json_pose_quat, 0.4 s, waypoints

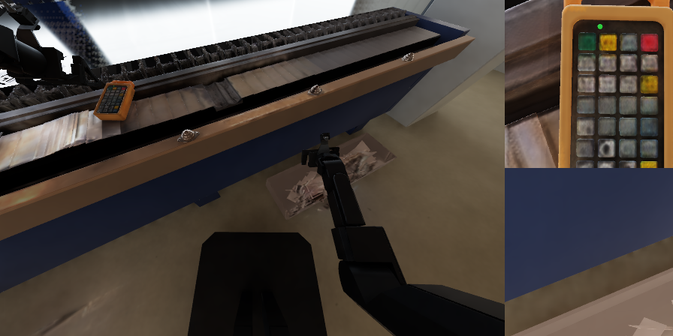R 604 -258 -220, 84 -6 -53, 2 -99 14, 99. L 627 523 69, 58 12 -80, 10 -99 -8, 99. Base. Camera 218 24 295, 50 0 -87, 0 -100 0
{"right": {"position": [0.604, -0.258, -0.220], "rotation": [0.055, 0.875, 0.042, 0.480], "gripper": 0.099}, "left": {"position": [0.627, 0.523, 0.069], "rotation": [0.052, -0.949, -0.034, -0.310], "gripper": 0.099}, "base": [0.000, 0.000, 0.000]}

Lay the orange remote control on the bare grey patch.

{"left": {"position": [0.658, 0.507, 0.009], "rotation": [0.061, -0.950, -0.021, -0.307], "gripper": 0.100}}
